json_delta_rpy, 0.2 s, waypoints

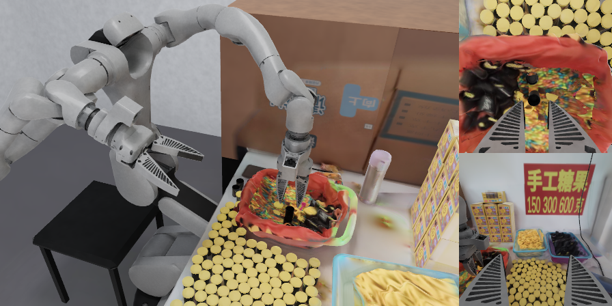R 350 -332 378, 92 1 -38, 0 -100 -1, 119. L 544 -28 100, 0 0 -100, -100 0 0, 45. Camera 670 -939 896, -28 78 -56, 94 34 0

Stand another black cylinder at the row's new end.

{"left": {"position": {"x": 2.9, "y": -1.7, "z": -3.1}, "rotation": {"roll": 0.0, "pitch": 0.2, "yaw": 0.1}, "grip": 0.39}}
